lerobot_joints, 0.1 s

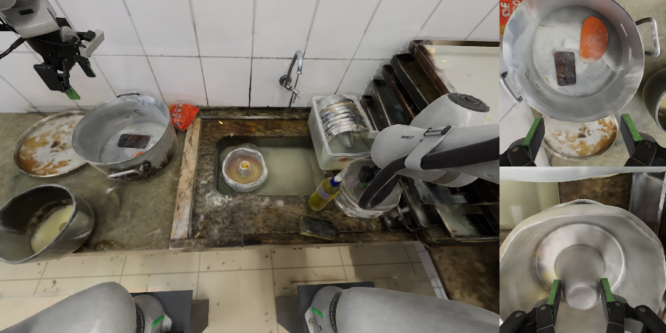R joints -11 -14 -13 -157 -6 144 -17, 354 -436 277, -1 -1 -100, 1 -100 1, 51. L joints 28 5 -15 -104 2 109 110, 570 420 471, 0 1 -100, -100 9 0, 90. Camera 73 1 864, 51 -6 -86, -4 -100 5
{"right_j1.pos": -11.0, "right_j2.pos": -13.9, "right_j3.pos": -13.3, "right_j4.pos": -157.4, "right_j5.pos": -6.0, "right_j6.pos": 143.7, "right_j7.pos": -17.4, "right_grip.pos": 56, "left_j1.pos": 27.8, "left_j2.pos": 5.2, "left_j3.pos": -14.8, "left_j4.pos": -104.2, "left_j5.pos": 1.8, "left_j6.pos": 109.4, "left_j7.pos": 109.7, "left_grip.pos": 99}

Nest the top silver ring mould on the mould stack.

{"right_j1.pos": -10.7, "right_j2.pos": -13.1, "right_j3.pos": -13.4, "right_j4.pos": -157.6, "right_j5.pos": -5.4, "right_j6.pos": 144.8, "right_j7.pos": -17.8, "right_grip.pos": 23, "left_j1.pos": 27.8, "left_j2.pos": 5.2, "left_j3.pos": -14.8, "left_j4.pos": -104.2, "left_j5.pos": 1.8, "left_j6.pos": 109.4, "left_j7.pos": 109.7, "left_grip.pos": 100}
